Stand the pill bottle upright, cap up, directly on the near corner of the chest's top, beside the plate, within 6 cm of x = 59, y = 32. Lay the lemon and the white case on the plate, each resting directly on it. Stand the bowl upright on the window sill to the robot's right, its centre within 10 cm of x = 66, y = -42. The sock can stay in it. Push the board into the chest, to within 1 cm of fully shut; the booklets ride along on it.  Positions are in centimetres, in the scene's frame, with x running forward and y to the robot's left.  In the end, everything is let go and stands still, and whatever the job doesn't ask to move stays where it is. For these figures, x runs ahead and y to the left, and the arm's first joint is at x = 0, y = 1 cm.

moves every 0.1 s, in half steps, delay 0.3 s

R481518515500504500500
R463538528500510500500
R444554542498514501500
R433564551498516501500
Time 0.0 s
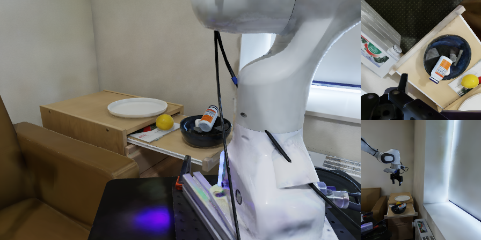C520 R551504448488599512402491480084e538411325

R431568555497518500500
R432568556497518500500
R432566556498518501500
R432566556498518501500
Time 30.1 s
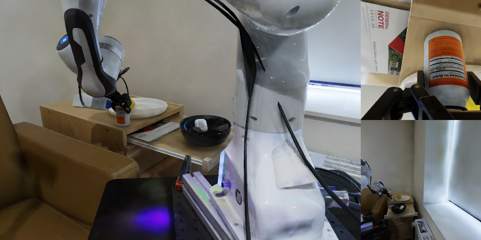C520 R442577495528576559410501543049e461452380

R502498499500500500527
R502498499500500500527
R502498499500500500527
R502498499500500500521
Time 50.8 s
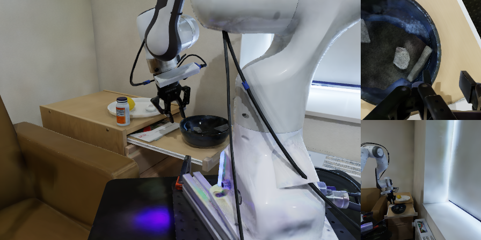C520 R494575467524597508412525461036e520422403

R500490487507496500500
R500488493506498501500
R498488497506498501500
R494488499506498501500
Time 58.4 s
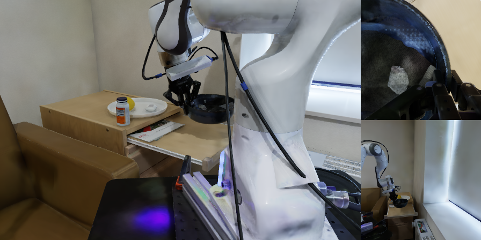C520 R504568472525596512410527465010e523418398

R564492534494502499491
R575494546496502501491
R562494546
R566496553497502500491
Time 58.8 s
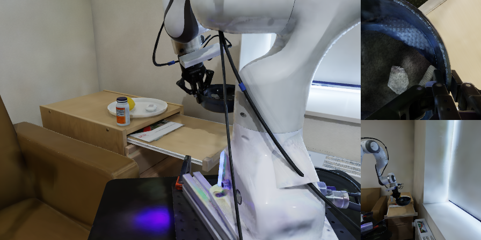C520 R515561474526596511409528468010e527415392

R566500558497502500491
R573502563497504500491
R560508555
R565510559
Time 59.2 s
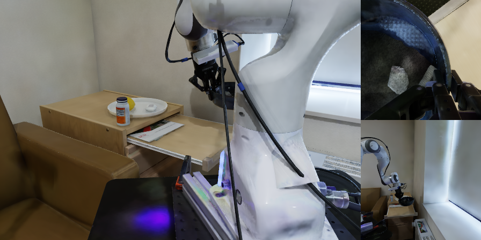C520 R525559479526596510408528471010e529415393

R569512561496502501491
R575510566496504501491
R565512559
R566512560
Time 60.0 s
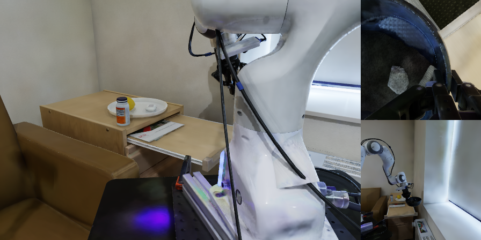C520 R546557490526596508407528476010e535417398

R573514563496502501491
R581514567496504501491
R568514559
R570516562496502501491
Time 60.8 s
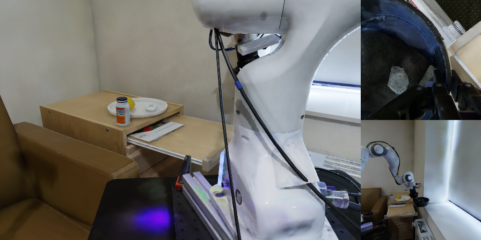C520 R566556502527596506406528482010e541423404

R576518563497502500491
R584518567496504501491
R570518560
R574524562497502502491
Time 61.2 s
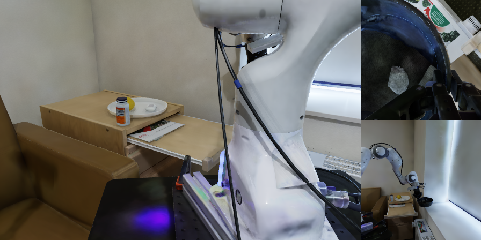C520 R576555508528596506405528484010e544426408

R577532565498502501491
R581536567498502501491
R570536560
R560548552496502501491
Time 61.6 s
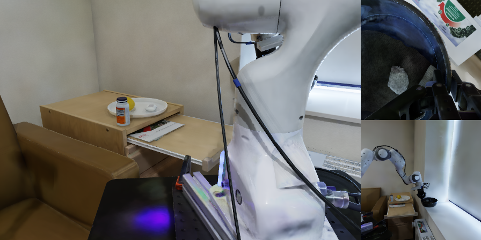C520 R586554514528596505405528487010e548431412

R547554545
R539558541
R533558537
R531552531498500501491
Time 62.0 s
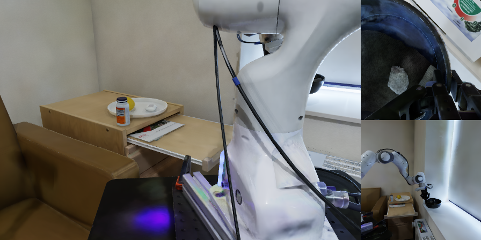C520 R595556520528596504404528490010e552437416

R529546528
R527540525
R525538523
R524538522
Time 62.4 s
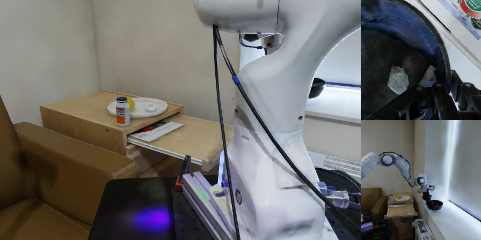C520 R598561523527596503404528491010e553442419

R524538522
R522536519
R518532517
R515528514
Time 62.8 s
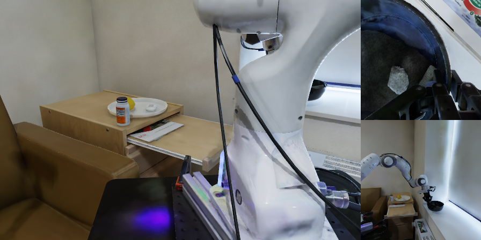C520 R600563524527596503404528492010e554445421

R512524513
R512522513
R511520512
R510516510
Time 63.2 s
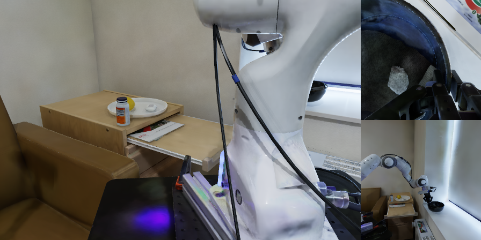C520 R601565525527596503404528492010e555447422

R505508506
R502500503
R498494501
R499494498
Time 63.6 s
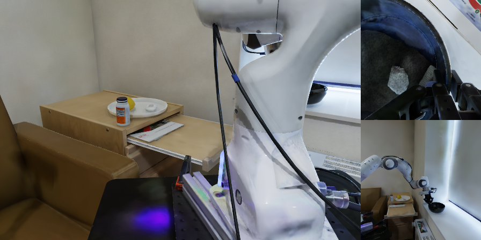C520 R602567526527596503404527490010e556449423

R498494497
R496498495
R496498495
R496498495
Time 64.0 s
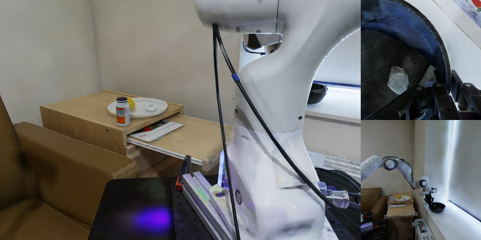C520 R603568527527596503404527490010e556450423

R496498495
R496498495
R496498495
R496498495500502500527
R496498495500502500527
R496498495500502500526
R495504494497502500518
R494514489497502500509
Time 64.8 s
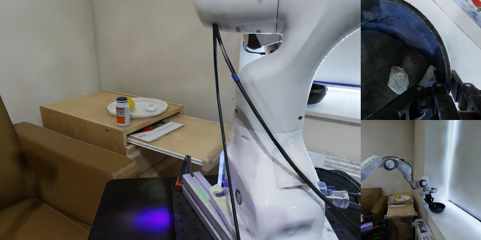C520 R603567527527596503404527490014e556450423

R494518492
R496516495
R500510500
R502506503
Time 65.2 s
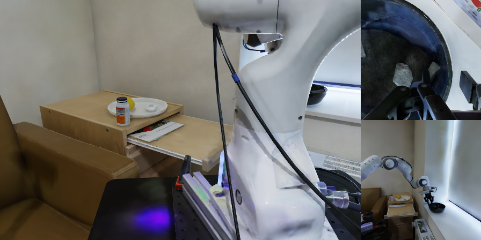C520 R603566526527596503404528490037e556449423

R505504506
R503504508
R503504508
R502504506
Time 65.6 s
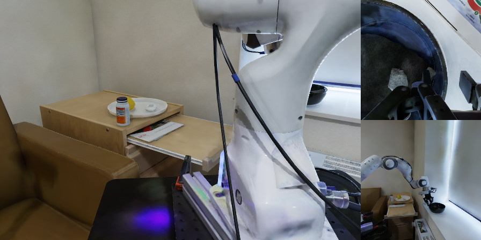C520 R602567525527596502404527491036e555449423

R502504506
R502504506
R502502506
R501500504
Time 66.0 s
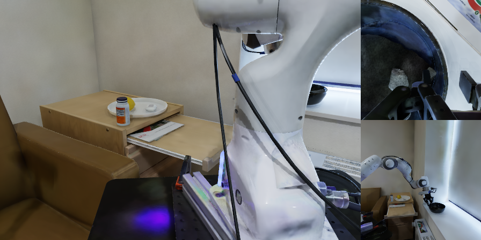C520 R602567525527596502404528491036e555449423

R502500503
R502498503
R502498503
hold
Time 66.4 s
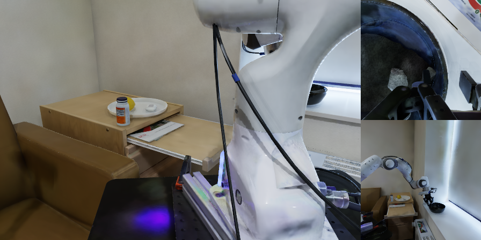C520 R602567526527596502404528491036e555449423

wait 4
R483460490500502503500
R464422479501506504500
R446426456501514512500
R429444426500522517500
R421472402500524520500
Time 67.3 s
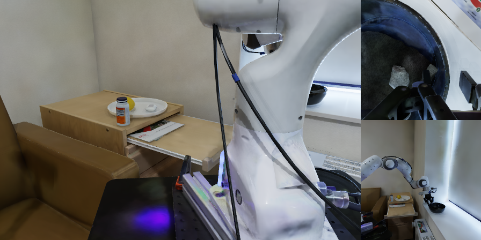C520 R603566527528596503404528492036e555449423

R422500391500524520500
R424516390501524522500
R425526391503522520500
R439516413503516518500
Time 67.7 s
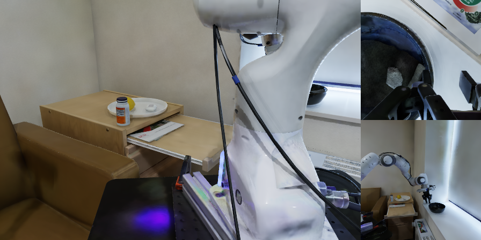C520 R597560523525597503403525499036e553442420

R440514415505516516464
R439514413506518518464
R435518404506520518466
R446510418505516516476
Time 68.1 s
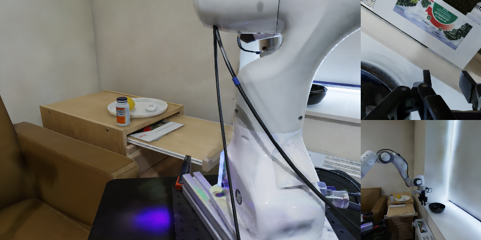C520 R589565511518598501402518510035e552436415

R444510417505518516484
R440512415505520516493
R435516408506522518500
R446510423504516515500
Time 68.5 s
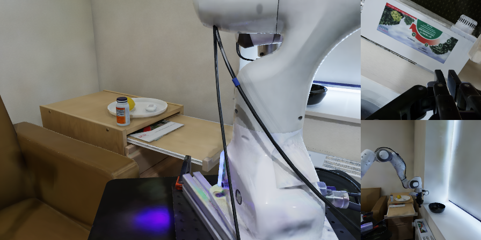C520 R582571502512599501402512518004e551433412

R445512421504516515500
R444514420505518516500
R436520413506522518500
R449512426504518515500
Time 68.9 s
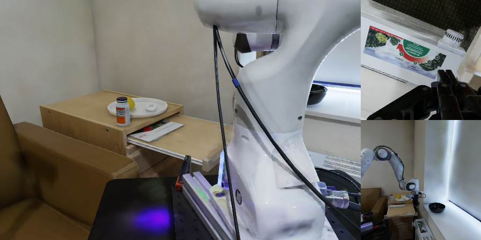C520 R576576493507600502404506527000e551430410

R448518429504518515500
R445526434505520514500
R440536430505522516500
R449528443505518514500
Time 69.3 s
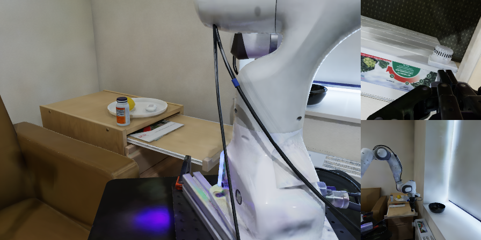C520 R570581484500600503406499535000e552429409

R451540449504518515500
R452550456505520516500
R449560459505522516500
R453552465505518514500e526530518
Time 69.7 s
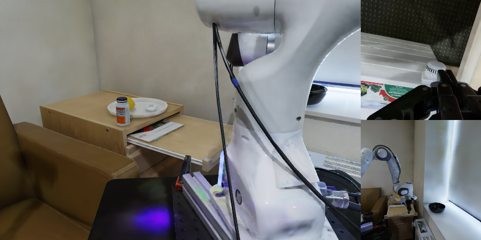C520 R563587477495600505410494542000e553430409

R458550471504514512500
R464542479503512510500
R468536484503508508500
R474530485502508506500
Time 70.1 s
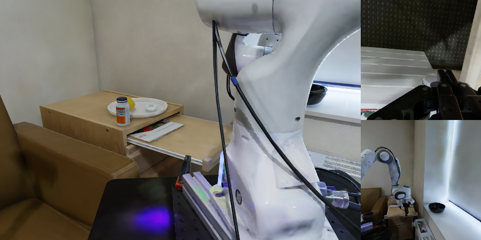C520 R558595472490599507414488550000e556434412

R476524488502506506500
R478518491502506506500
R478514494502506506500
R479512496504506505500
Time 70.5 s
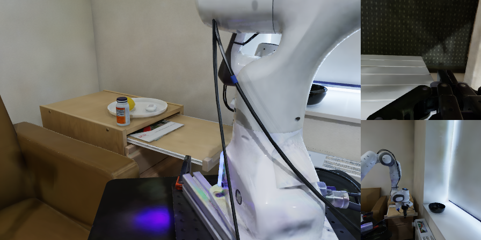C520 R554601470488599508416486553000e558439415

R482512496504506505500
R481514495502506506500
R484508495502506506500
R486504498501506504500
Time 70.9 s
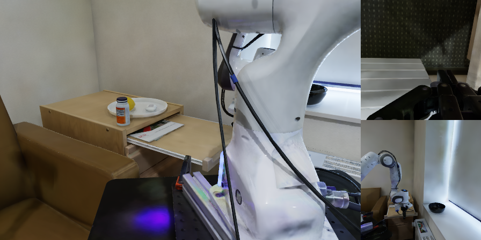C520 R553604469487599508417485553000e559441417

R489498498502506503500
R492494499502504503500
R490494497
R490494497
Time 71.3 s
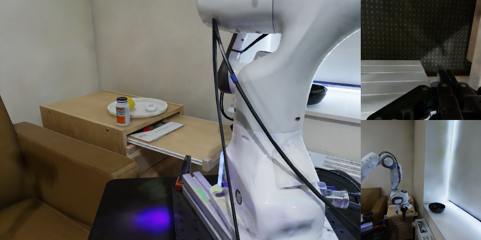C520 R552607469487599509417484554000e559443418

R492494496
R495496494
R498496491
R500498493
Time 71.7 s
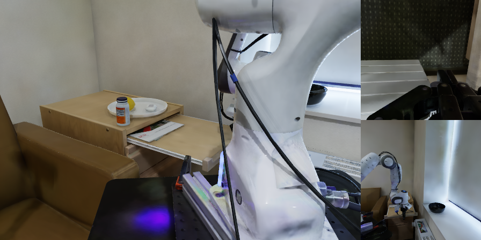C520 R551606470486599509418483555000e559443418

R501498494
hold
hold
hold
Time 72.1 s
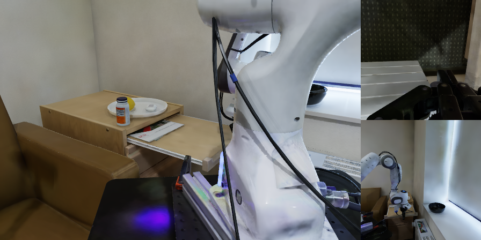C520 R550606469486598510419482556000e560443417

hold
hold
hold
hold
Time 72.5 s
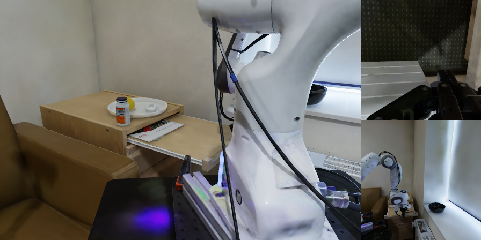C520 R550606469485598510419482555000e560443417

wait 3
R494496505
R484498509
R478498514
R475500517
R465500524
R459502531
R439502546
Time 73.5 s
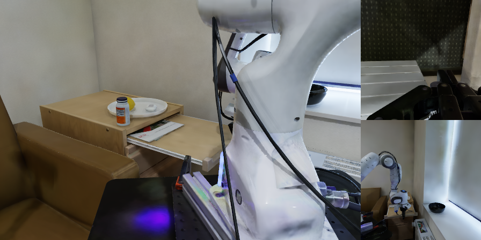C520 R549606469485598510418482555000e560443417

R421502558
R408504567
R400506573
R411508568
